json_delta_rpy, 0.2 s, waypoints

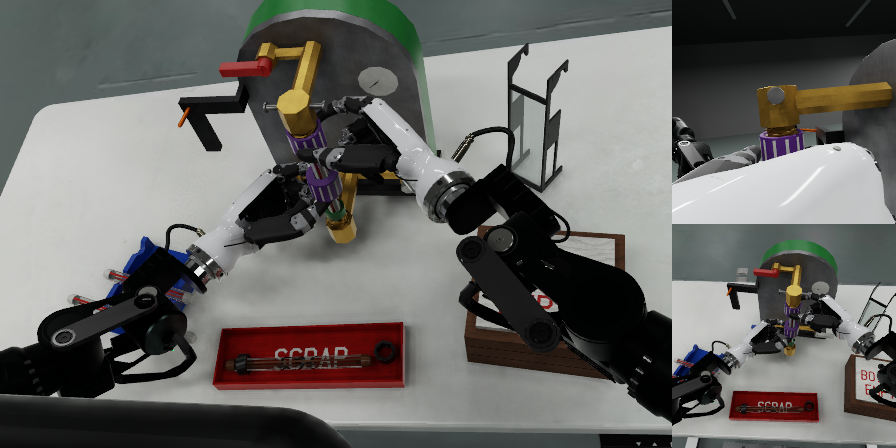R 441 -10 217, 6 96 26, 99 -4 -10, 36, tips -42 122 189, -44 176 205, -49 122 152, -69 128 142, -89 134 133. L 440 -11 120, 14 -95 29, 99 14 -2, 14, tips 37 103 197, 40 153 209, 44 111 154, 66 116 149, 87 119 142. Camera 6 -209 714, 53 25 -81, 13 -97 -22

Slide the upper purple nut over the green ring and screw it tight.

{"right": {"position": {"x": 0.8, "y": -1.6, "z": 1.4}, "rotation": {"roll": 0.4, "pitch": 0.1, "yaw": -4.8}, "grip": 0.23, "thumb": {"thumb_x": 0.0, "thumb_y": -0.1, "thumb_z": 0.0}, "index": {"index_x": 0.0, "index_y": 0.1, "index_z": 0.0}, "middle": {"middle_x": 0.1, "middle_y": 0.0, "middle_z": -0.1}}, "left": {"position": {"x": -0.3, "y": -0.3, "z": 0.0}, "rotation": {"roll": 0.1, "pitch": 0.0, "yaw": 0.1}, "grip": 0.00, "thumb": {"thumb_x": 0.0, "thumb_y": -0.7, "thumb_z": 0.1}, "index": {"index_x": 0.0, "index_y": -0.5, "index_z": -0.1}}}
